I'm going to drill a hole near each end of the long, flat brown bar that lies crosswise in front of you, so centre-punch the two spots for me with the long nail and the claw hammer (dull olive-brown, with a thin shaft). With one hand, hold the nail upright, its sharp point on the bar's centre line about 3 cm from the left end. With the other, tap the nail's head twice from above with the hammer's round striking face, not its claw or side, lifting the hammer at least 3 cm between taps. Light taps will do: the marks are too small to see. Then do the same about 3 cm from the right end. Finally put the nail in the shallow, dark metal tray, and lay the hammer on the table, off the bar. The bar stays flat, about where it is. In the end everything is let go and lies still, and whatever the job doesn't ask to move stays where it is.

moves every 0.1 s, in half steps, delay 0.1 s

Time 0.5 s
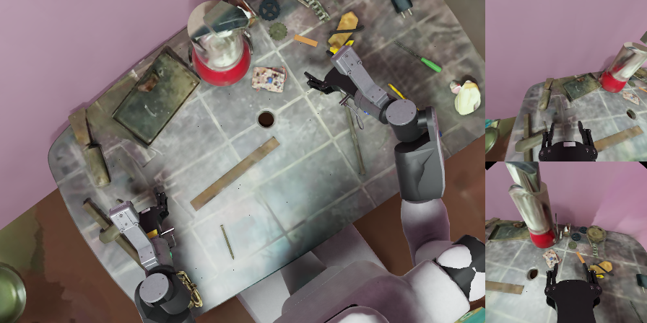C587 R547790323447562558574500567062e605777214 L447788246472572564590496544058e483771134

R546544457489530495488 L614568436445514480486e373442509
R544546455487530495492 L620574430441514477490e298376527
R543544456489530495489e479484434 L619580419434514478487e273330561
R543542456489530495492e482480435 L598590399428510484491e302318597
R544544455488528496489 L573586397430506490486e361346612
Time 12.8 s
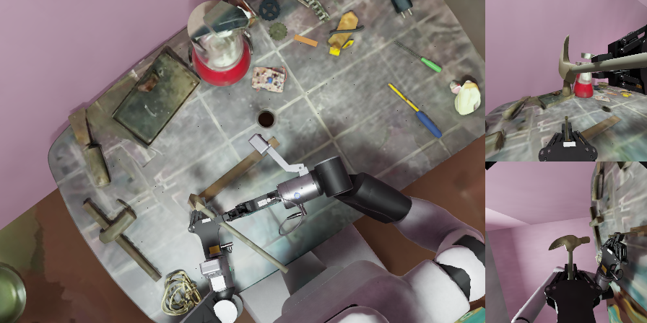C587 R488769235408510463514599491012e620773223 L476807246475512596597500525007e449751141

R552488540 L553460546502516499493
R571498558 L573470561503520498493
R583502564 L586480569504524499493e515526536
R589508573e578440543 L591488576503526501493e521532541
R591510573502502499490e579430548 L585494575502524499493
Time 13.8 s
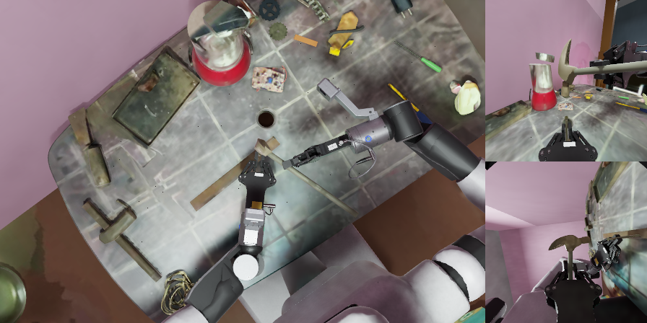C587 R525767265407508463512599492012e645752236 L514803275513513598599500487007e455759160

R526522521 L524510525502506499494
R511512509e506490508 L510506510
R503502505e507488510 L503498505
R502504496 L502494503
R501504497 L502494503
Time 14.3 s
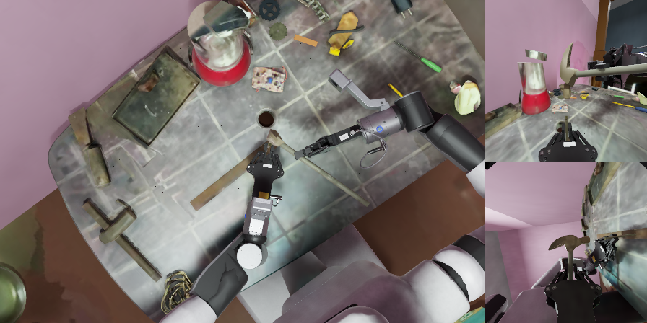C587 R530770269407509463513599492012e647749238 L518805279517513598599500483007e458761164

L502494503
L502494503
L502494503
L501494502
L501496502
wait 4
R499498498 L500508500
R498498497 L498518501
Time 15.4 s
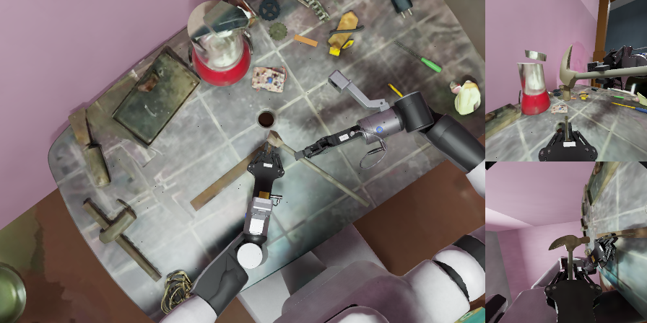C587 R531770269408509463513599492012e647748239 L518804279517512598599500483007e459761164

R498500494 L499522498
R498500494e517464525 L501516497
R497500495e520454532 L503512498
R500506490 L502512499
R500568493 L502510499
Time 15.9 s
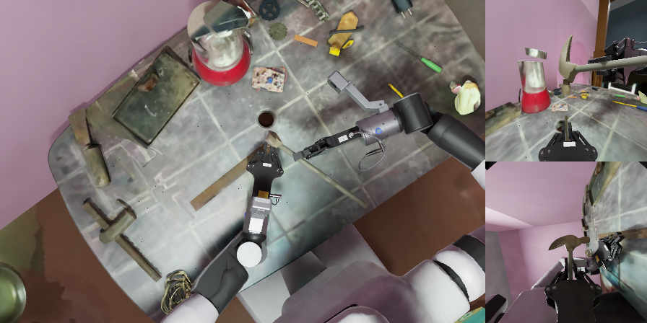C587 R530770268407509463513599492012e649744242 L518807280517512598599500483007e460762164

R499630498e459562489 L501510497
R495586503e473536499 L499508496
R496518505 L499508496
R501460502 L499508496
R503410501 L499508496
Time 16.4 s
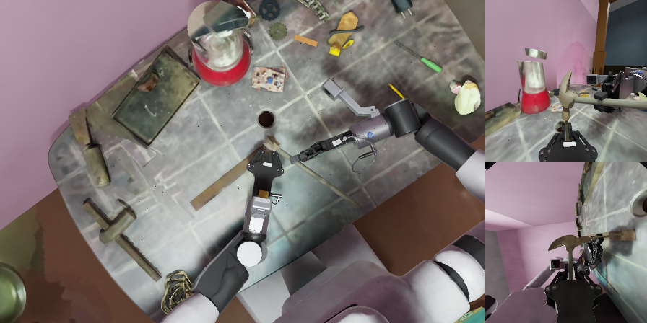C587 R529784267407508463512599491013e645750241 L518807280517511598599500483007e460762165

R503416498e538414542 L499508496
R504456495e527424542 L499508496
R504554492 L499508496
R501628494 L501508497
R496590501e471550493 L501508497
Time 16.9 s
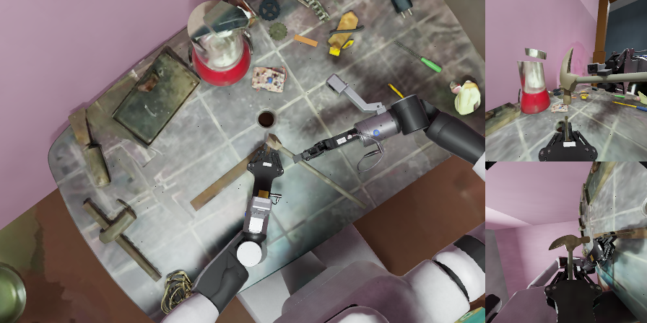C587 R531780267408511462514599493013e650739247 L518807280517511598599500483007e460762165

R490514507e492506510 L501508497
R502460503 L501508497
R504410502 L501508497
R503416498 L501508497
R504456492e517432532 L501508497
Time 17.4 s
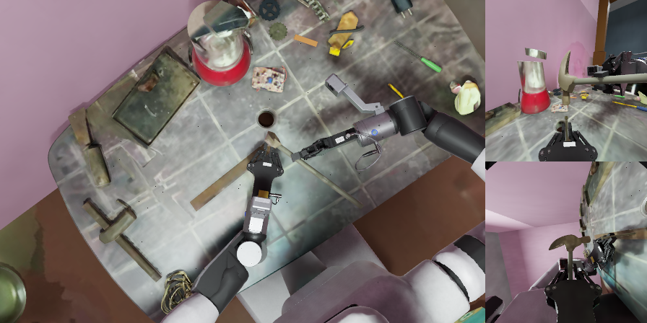C587 R529774268407508464512599491012e649738248 L518807280517511598599500483007e460762165

R504484495e509456523 L501508497
R504498495 L501508497
L501508497
L501508497
L501508497
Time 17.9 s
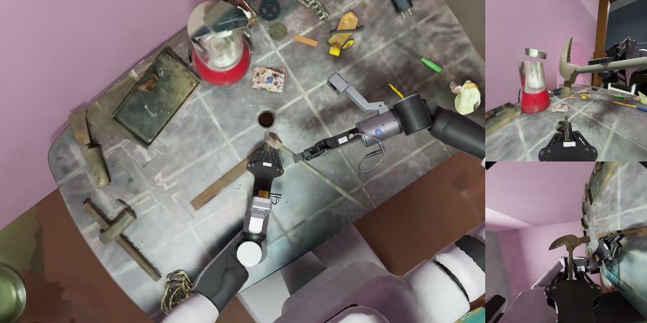C587 R530770267408509463513599492013e652730251 L518807280517511598599500483007e460762165

L501508497
L501508497
L501508497
L501508497
L501508497
L501508497
L501508497
L501508497
R501492502502500499490 L501490497
R502484503505500497490 L501472497
R508494509514498493490 L489458502494502502493
R513510513519498489490 L483444511492506503494
R519528521526498485490e505464511 L464446522488510508493
R523538523532496483490e505470507 L452458526483512511493
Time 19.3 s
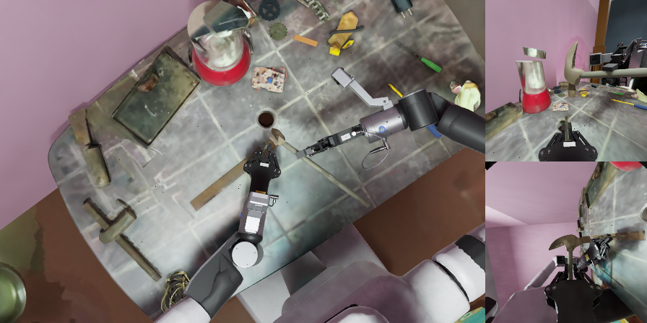C587 R532770270409519464519598504013e653725252 L516803279519521596598501480007e454757163

R523544523532496480490 L435470532478514517493
R523546526534498482490 L428480537475518520493
R523544526534498482490 L419482541475518524493e464444515
R524544527534498482490 L417486542476516526493e473450524
R523544526535498483490 L415490542476516526493
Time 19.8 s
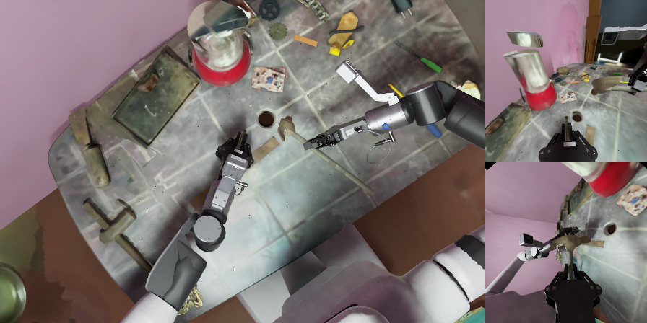C587 R538782277416546471536587535013e654722252 L500803285528550582592510463007e443742166

R523544526534498482490 L416490543477518530493
R523542526534498482490 L417490545479516534493
R523542526535498483490 L421492544481518532494
R521544524534498482490 L422494541481518532493
R521544524534498482490 L417494542483518536493
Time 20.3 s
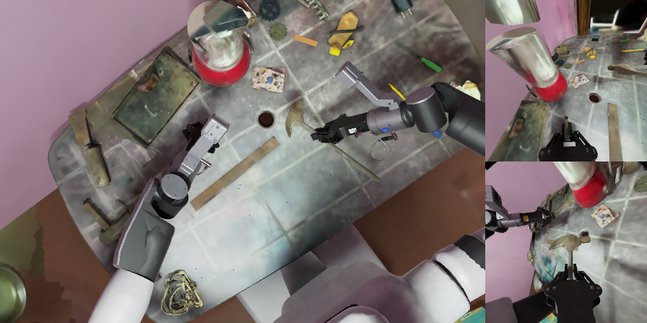C587 R545795284427567488548563561013e655723249 L479806292524575562580521444007e440729179

R521544524534496482490 L420494543484518537493
R525546522532496483490 L420496543486518539493e524464563
R525546522534496482490e501504494 L423496543488518540493e529472560
R525546522534498482490e499506498 L425498539489518537493
R518544519530498484490 L434504535492518534493
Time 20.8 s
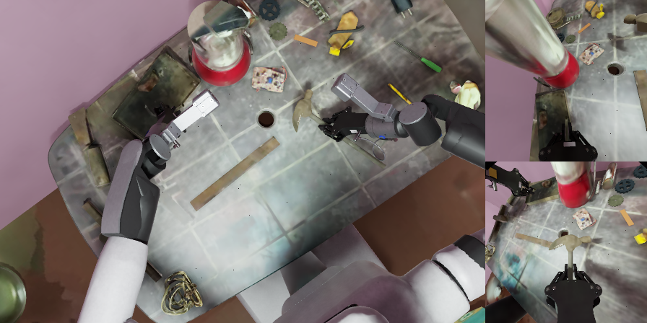C587 R551807292440579511554531578013e656722249 L459808300505589546560535428007e445720194

R517548518528498484490 L441510533494514531493
R513548513521496488490 L461524524496512522493
R510546510514496493490 L473530521499508516493
R505540511509500496490e492530498 L490538510498504508494
R501534509e495538489 L502536506
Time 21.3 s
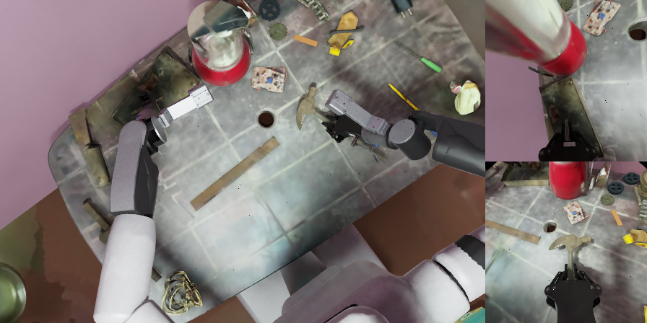C587 R555819295448582525554509584013e654723252 L446814305490590542544542421007e453720203

R497522507 L506526505
R499514506 L505516507
R498506504 L505504507
R499502503 L505496507
L505494507
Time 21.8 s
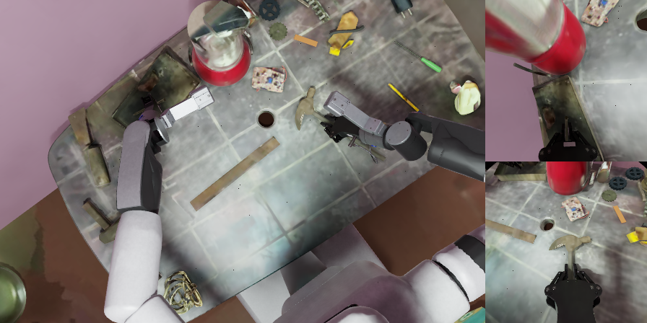C587 R555823295448582526555508583013e653728250 L446820305489591541544541420007e456723205

L505494507
L505494507
L505494507
L503496505
L503496505
L502498503
L502498503
hold
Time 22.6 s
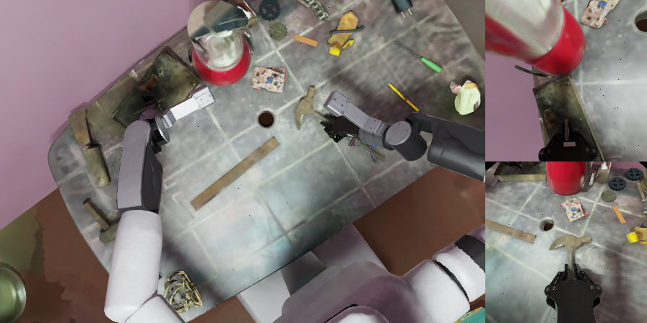C587 R555823296448581526555508583013e653728250 L447820306490590542543542420007e456723205

hold
R500500500502500499518 L500498500500500500517
R500500500502500499518 L500498500500502500517
R499500498499500498515 L500498500500502500514
R502504496
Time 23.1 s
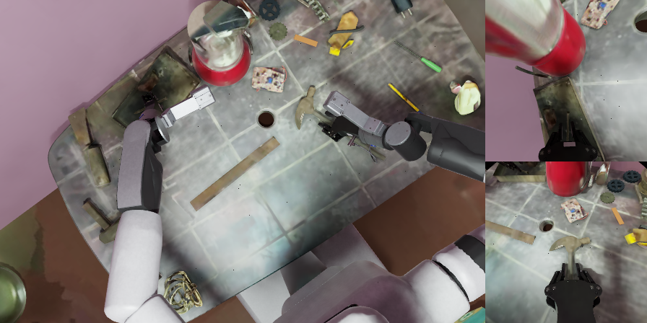C587 R555823296449581527555507583027e653728250 L447819306490590542543542420022e456723205

R502502496
R502504496
R502504496
R502480496 L502478496
R502456496 L505454494
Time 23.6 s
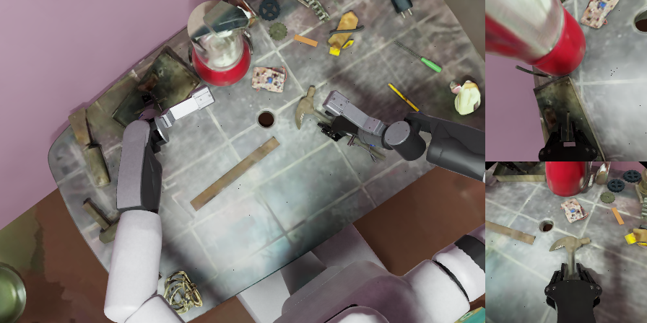C587 R555822296449581527555507583029e653728250 L447819306490590542543542420024e455722205

R502434496 L514428488
R506424491 L522418480
R506426491 L527420472
R504432492 L527426469
R502460496 L518458483
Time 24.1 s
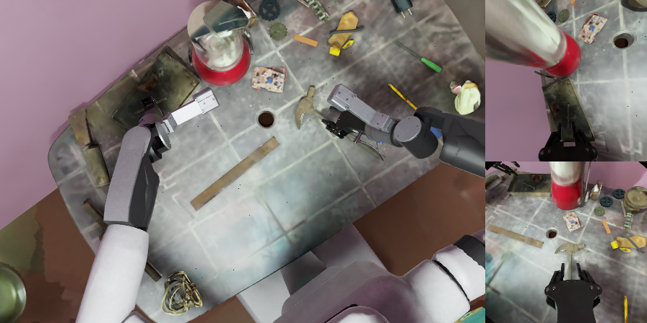C587 R555804296449582527555506583029e656720247 L450802300489590541543542420024e447712199

R501488497e504508485 L508484497
R503504493 L504500499
R501502494
R501502494
R502502496
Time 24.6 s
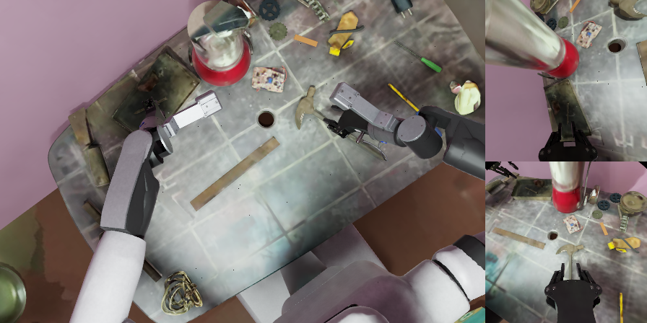C587 R555800296449582527555507583029e658722244 L452798299490590542543542420024e445708196

R502504496
R502504496
R502504496
R502504496
R502504496
R502502496
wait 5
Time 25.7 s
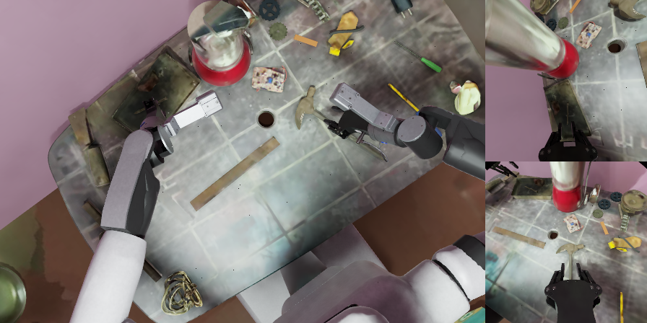C587 R555801296449582527555507583029e658722244 L452798299490590542543542420024e445708196

hold
hold
hold
hold
hold
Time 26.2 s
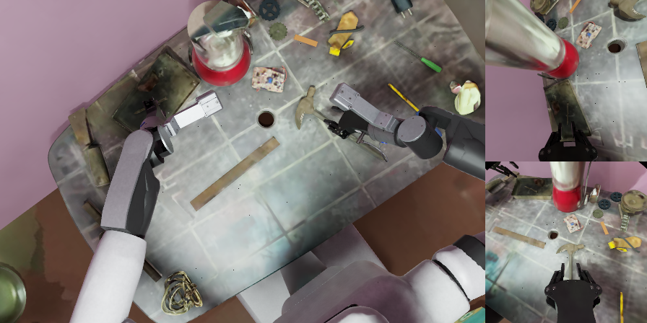C587 R555801296449582527555507583029e658722244 L452798299490590542543542420024e445708196

hold
hold
hold
hold
hold
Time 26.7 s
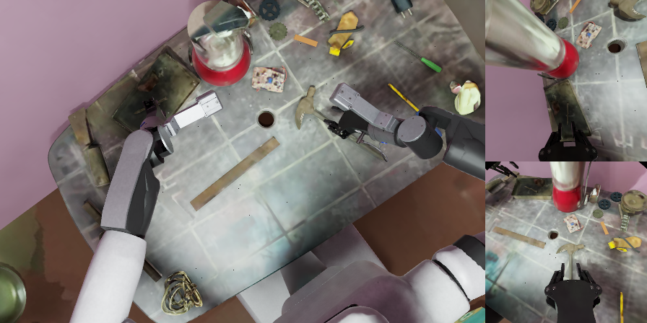C587 R555801296449582527555507583029e658722244 L452798299490590542543542420024e445708196

done
